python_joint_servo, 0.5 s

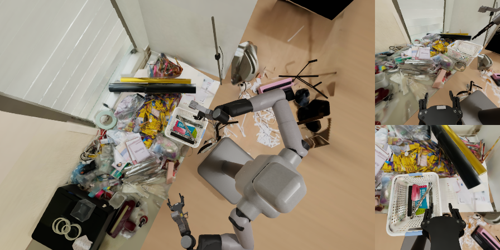R joints 77 38 -84 -98 127 37 -62, 525 -73 175, 50 13 -85, 26 -96 0, 50. L joints 45 17 -58 -119 -13 25 -70, 259 426 154, 74 -32 -59, -40 -92 -1, 70. Camera 395 158 1406, 10 -10 -99, -74 -68 0
right.servo_j([1.338, 0.656, -1.462, -1.709, 2.217, 0.647, -1.083])
right.gripper.move(0.050)
left.servo_j([0.779, 0.304, -1.020, -2.081, -0.219, 0.443, -1.222])
left.gripper.move(0.070)

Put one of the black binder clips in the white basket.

right.servo_j([1.322, 0.864, -1.448, -1.814, 2.134, 0.693, -0.944])
